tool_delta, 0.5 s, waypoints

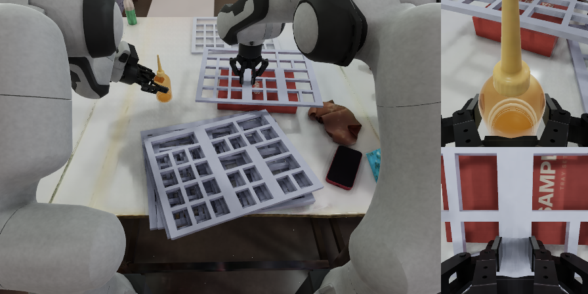R 100 601 849, 0 100 1, 100 0 -5, 27. L -206 623 851, 76 58 29, 36 -1 -93, 57. Camera 714, 1 75 66, 100 -1 0

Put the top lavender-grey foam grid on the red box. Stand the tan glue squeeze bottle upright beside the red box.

R511501500500499501481 L505493508501500499477
